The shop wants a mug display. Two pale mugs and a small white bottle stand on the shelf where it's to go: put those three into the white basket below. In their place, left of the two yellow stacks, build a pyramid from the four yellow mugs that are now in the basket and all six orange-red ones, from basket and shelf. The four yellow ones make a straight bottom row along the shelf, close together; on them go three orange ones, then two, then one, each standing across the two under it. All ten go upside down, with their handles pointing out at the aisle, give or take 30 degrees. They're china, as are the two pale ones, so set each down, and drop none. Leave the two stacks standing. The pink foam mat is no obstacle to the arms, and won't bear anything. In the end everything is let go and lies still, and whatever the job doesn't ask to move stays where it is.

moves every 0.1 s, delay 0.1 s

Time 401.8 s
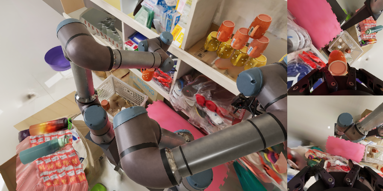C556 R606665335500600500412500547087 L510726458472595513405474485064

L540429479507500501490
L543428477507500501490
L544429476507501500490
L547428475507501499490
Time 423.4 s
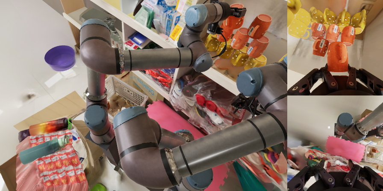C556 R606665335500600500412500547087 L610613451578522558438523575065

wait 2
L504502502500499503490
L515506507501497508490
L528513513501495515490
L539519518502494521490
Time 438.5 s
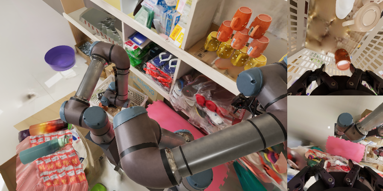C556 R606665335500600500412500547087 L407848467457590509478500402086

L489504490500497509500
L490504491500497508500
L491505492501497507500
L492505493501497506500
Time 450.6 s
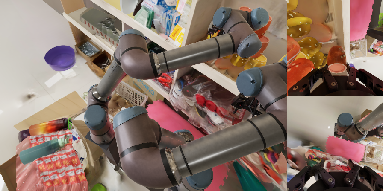C556 R606665335500600500412500547087 L588663444472583548418505443063

L507515501500491504490
L504510501500494503490
L502506500500496502490
L500503500
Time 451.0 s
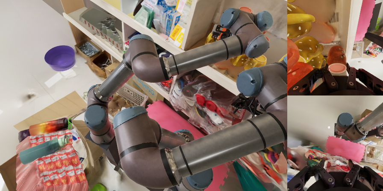C556 R606665335500600500412500547087 L590667444463582544424501435063

hold
hold
hold
hold
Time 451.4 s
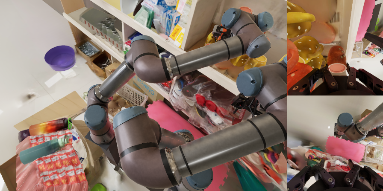C556 R606665335500600500412500547087 L590668444462582543425501433063

hold
L500501500
hold
L500502500
hold
L500501500
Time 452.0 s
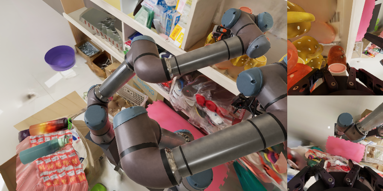C556 R606665335500600500412500547087 L590668444462582543426500433063

L500500500
hold
L500499500
L500498500
L499497499
L499497499
L499498499
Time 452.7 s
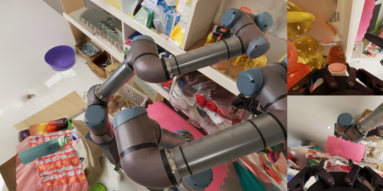C556 R606665335500600500412500547087 L590668444462582543426501433063

hold
hold
L500498500500500500525
L500498500500500500525
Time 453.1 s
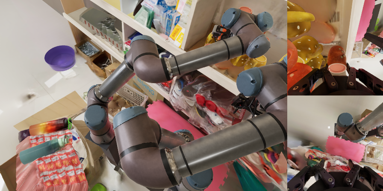C556 R606665335500600500412500547087 L590668444462582543426500433063

L500498500500500500525
L500499500500500500525
L501499500498505499524
L501498500495511498506
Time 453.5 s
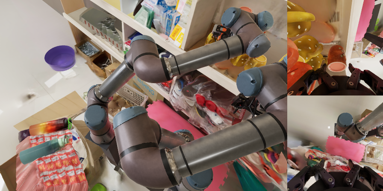C556 R606665335500600500412500547087 L590667444462582543425500433085

L501496500494517496500
L500493500493522494500
L500494500493525493500
L501494500494527493500
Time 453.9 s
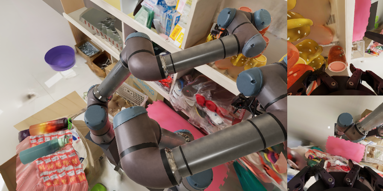C556 R606665335500600500412500547087 L591667444470585544418500443088

L501495500496529492500
L501495500497530492500
L501496500499531492500
L501496500501532491500
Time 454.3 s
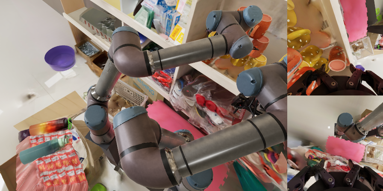C556 R606665335500600500412500547087 L591665444486588545407503464088

L501497500503532491500
L501497500505532490500
L501498500507532490500
L501498499508531490500
